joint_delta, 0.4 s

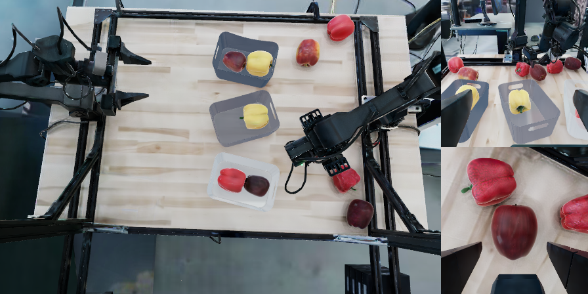R joints 27 96 64 -73 0 1, -102 -264 88, 11 -23 -97, -90 -44 0, 80. L joints 1 20 29 -19 0 1, 2 221 281, 1 -99 -17, -100 -1 0, 80. Camera -309 25 959, 21 1 -98, 3 -100 0

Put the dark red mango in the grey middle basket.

R501507464539501499501 L500500500500500500501
